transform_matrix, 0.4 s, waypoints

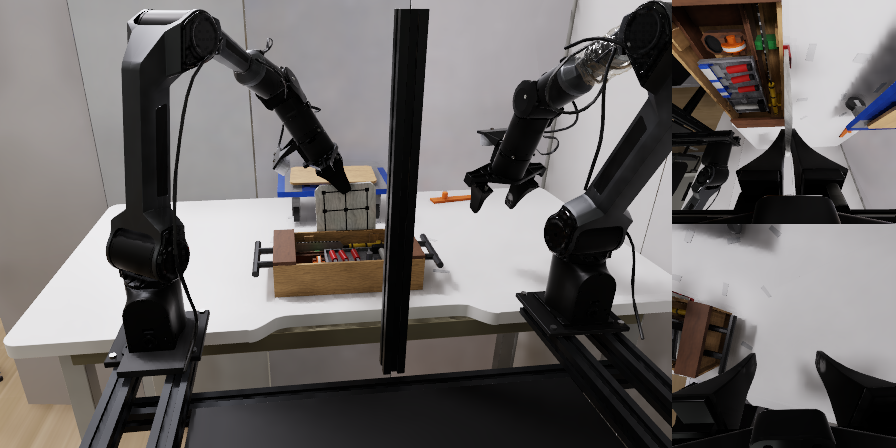R 230 -270 129, 33 9 -94, 26 -97 0, 75. L 282 11 155, 1 -53 -85, 100 -1 3, 6. Camera -617 126 475, 91 -10 -40, -11 -99 0
right matrix: 0.909 0.255 0.329 0.230 0.239 -0.967 0.090 -0.270 0.342 -0.003 -0.940 0.129; gripper: 0.075
left matrix: 0.026 1.000 0.014 0.282 0.851 -0.014 -0.526 0.011 -0.525 0.026 -0.851 0.155; gripper: 0.006

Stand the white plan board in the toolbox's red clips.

right gripper: 0.076
left matrix: 0.016 1.000 0.018 0.285 0.853 -0.004 -0.522 0.013 -0.521 0.024 -0.853 0.141; gripper: 0.000
